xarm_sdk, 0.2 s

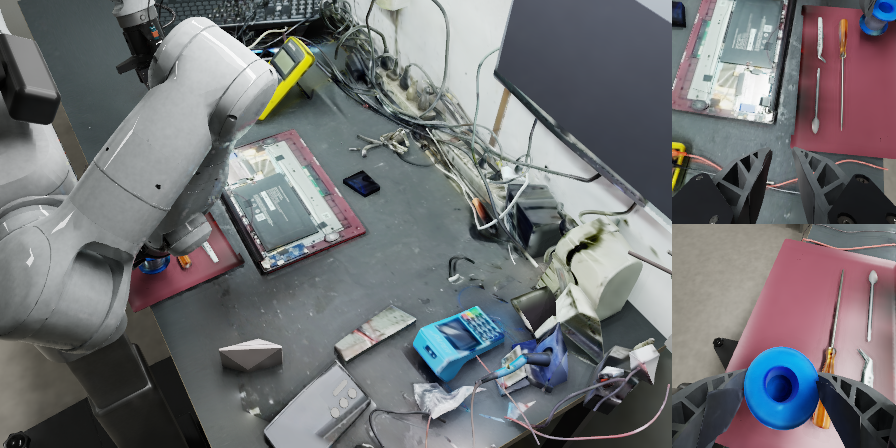R 128 106 70, -16 55 -82, 96 28 0, 59. L 285 384 161, 5 -40 -92, -99 -11 -1, 18. Camera 84 -673 1001, 31 55 -77, 87 -49 0
right.set_servo_cartesian([127.6, 105.7, 69.8, 179.7, -35.0, 106.5])
right.set_gripper_position(639)
left.set_servo_cartesian([284.8, 384.1, 160.5, -179.7, -23.7, -83.5])
left.set_gripper_position(195)

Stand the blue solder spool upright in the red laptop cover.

right.set_servo_cartesian([125.0, 105.6, 68.7, 180.1, -35.1, 106.5])
right.set_gripper_position(197)
left.set_gripper_position(201)
